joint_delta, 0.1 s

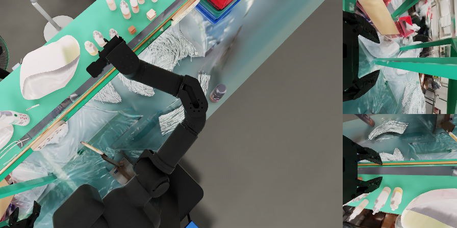R joints 29 -102 -44 -106 -5 26 77, 496 -468 557, 35 -9 -93, 93 0 35, 49. L joints 14 10 41 -109 -13 27 -68, 388 436 234, 75 -33 -57, -40 -92 0, 95. Camera 21 -350 1468, 12 -11 -99, -71 -71 0

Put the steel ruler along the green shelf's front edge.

R459532487468529509549502
